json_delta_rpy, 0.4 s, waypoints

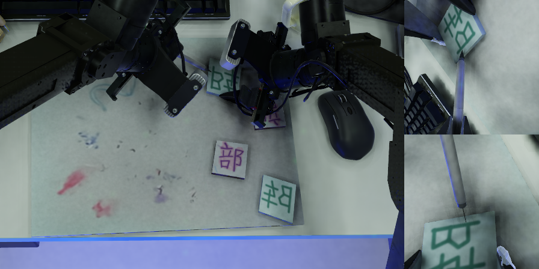R 431 -133 17, 19 67 -72, 96 -28 -1, 57. L 444 -36 74, 40 -51 -76, -48 60 -65, 8. Camera -2 -1 874, 37 -9 -93, -1 -100 9

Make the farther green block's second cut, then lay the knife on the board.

{"right": {"position": {"x": -1.0, "y": 0.1, "z": 0.1}, "rotation": {"roll": -0.1, "pitch": 0.3, "yaw": -0.1}, "grip": 0.54}, "left": {"position": {"x": -29.9, "y": 2.3, "z": -1.8}, "rotation": {"roll": 0.6, "pitch": 1.4, "yaw": -0.1}, "grip": 0.00}}
